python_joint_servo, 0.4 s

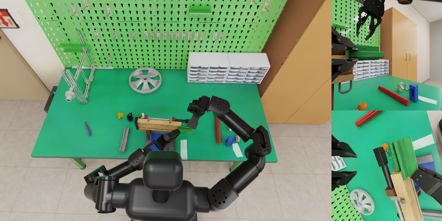R joints -91 -50 84 -97 16 -23 71, 545 -159 350, 40 18 -90, 26 92 30, 29. L joints -14 35 -56 -119 -60 12 -5, 429 -76 268, 64 -77 3, 2 -2 -100, 18. Camera -151 -29 1428, 54 2 -84, 4 -100 0
right.servo_j([-1.580, -0.879, 1.460, -1.694, 0.280, -0.396, 1.235])
right.gripper.move(0.029)
left.servo_j([-0.245, 0.610, -0.973, -2.085, -1.039, 0.214, -0.094])
left.gripper.move(0.018)

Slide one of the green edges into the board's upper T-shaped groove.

right.servo_j([-1.520, -1.105, 1.401, -1.890, 0.210, -0.421, 1.055])
right.gripper.move(0.038)
left.servo_j([-0.245, 0.577, -0.977, -2.071, -1.066, 0.256, -0.109])
left.gripper.move(0.004)
